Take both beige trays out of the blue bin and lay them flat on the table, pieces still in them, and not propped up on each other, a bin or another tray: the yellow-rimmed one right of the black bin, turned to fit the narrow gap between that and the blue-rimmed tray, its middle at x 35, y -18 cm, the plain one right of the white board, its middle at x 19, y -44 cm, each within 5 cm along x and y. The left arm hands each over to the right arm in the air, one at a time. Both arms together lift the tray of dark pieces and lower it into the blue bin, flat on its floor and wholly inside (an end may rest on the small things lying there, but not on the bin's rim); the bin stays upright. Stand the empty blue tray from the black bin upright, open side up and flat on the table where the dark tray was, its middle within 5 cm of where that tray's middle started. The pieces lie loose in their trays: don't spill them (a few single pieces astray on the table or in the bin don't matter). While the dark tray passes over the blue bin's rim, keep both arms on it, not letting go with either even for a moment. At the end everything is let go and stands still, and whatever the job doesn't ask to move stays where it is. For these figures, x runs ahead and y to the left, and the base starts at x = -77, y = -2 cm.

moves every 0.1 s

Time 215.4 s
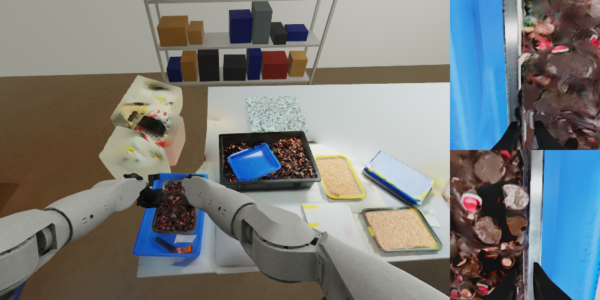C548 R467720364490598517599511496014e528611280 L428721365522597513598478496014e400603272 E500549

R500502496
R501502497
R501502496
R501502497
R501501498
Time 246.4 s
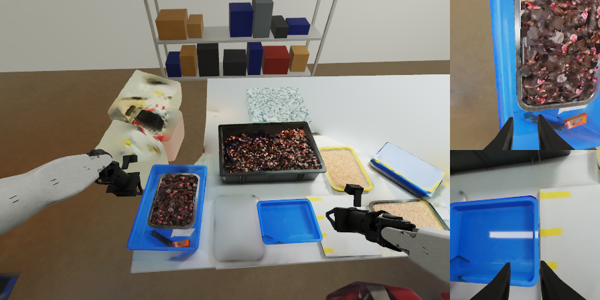C549 R583673335478579558597524505027e664591228 L419675356521597513598480496022e369578258 E500549

R499502498
hold
hold
hold
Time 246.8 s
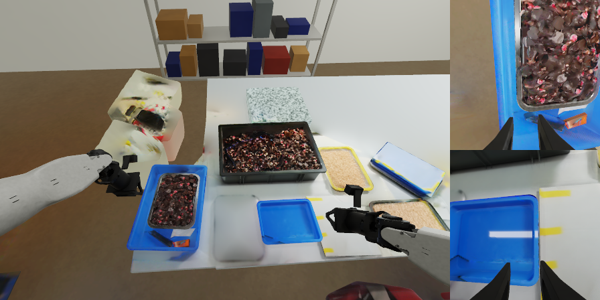C549 R584673334478579558597523505027e664591228 L419675356521597513598480496022e369578258 E500549

hold
hold
hold
hold
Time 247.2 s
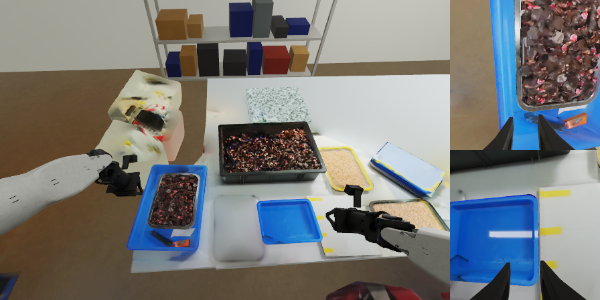C549 R584673334478579558597523505027e664591228 L419675356521597513598480496022e369578258 E500549

hold
hold
hold
hold
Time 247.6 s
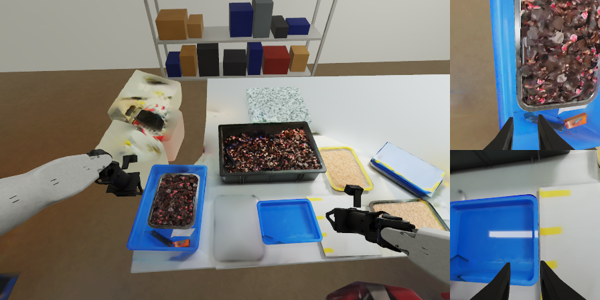C549 R584673334478579558597523505027e664591228 L419675356521597513598480496022e369578258 E500549

hold
hold
hold
hold
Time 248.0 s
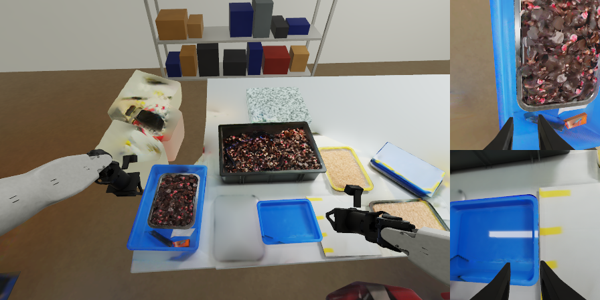C549 R584673334478579558597523505027e664591228 L419675356521597513598480496022e369578258 E500549

done
